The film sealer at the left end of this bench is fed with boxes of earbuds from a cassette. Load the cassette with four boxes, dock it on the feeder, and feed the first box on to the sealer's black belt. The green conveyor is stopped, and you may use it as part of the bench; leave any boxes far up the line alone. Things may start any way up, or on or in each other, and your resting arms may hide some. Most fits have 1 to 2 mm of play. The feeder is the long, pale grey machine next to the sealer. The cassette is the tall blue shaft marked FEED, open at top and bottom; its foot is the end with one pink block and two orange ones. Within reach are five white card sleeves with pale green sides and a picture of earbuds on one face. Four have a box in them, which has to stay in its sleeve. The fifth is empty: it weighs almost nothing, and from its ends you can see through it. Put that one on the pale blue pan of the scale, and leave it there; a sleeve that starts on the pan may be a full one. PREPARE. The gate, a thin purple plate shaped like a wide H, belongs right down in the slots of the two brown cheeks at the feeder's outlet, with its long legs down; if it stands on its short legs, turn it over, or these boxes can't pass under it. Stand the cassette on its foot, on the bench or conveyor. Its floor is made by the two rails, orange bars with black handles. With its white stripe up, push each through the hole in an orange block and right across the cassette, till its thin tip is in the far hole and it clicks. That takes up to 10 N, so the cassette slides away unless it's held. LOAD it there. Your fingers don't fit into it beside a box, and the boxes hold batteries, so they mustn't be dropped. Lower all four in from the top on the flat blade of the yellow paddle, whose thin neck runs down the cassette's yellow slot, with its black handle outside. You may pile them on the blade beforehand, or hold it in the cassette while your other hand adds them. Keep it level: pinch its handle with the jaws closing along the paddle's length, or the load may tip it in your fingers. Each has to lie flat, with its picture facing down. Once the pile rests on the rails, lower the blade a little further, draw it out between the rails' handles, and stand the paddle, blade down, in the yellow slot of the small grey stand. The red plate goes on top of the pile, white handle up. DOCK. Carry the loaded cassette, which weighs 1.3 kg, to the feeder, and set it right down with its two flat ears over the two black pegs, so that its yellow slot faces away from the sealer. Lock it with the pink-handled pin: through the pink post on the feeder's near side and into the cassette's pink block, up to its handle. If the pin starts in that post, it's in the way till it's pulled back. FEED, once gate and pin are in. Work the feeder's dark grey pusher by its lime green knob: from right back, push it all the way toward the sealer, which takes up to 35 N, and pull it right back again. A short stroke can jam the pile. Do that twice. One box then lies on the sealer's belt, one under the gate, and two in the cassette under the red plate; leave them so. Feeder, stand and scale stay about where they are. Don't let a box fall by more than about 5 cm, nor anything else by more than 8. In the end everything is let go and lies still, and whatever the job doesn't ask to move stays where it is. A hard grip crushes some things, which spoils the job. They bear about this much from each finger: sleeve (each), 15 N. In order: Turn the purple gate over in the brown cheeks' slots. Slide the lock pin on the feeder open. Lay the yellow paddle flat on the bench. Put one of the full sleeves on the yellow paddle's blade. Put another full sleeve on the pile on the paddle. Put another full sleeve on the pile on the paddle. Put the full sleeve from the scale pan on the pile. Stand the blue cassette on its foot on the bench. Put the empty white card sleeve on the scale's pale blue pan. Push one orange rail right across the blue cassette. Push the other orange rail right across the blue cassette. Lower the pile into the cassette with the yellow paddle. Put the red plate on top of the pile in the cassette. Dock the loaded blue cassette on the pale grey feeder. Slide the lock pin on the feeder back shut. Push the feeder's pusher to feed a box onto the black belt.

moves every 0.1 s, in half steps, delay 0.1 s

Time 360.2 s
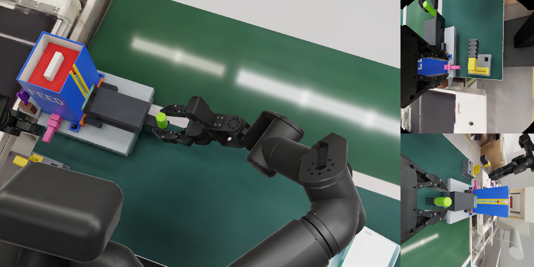C570 R471774360418550528532500595052e556684289 L396760348507598521405500532041e320681302

L499500496
hold
hold
hold
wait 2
